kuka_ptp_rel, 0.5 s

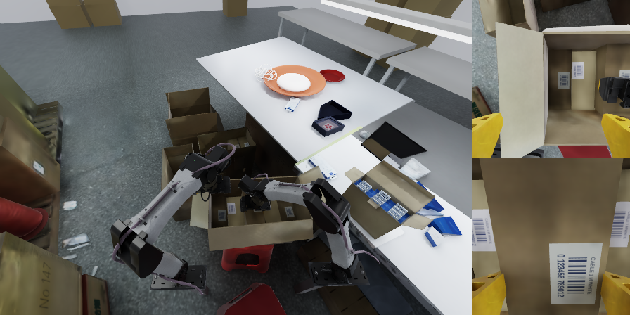R joints 48 120 79 -39 4 45, 287 -4 -4, 17 9 -98, 7 -99 -8, 81. L joints -34 86 87 -78 -13 -35, 270 176 217, 31 8 -95, 7 -100 -6, 93. Camera -111 65 869, 63 1 -77, -2 -100 -3

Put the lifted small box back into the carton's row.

R: PTP_REL {A1 0.52, A2 2.24, A3 -1.11, A4 3.92, A5 0.88, A6 0.27}
R: GRIP(76.1)
L: GRIP(94.0)
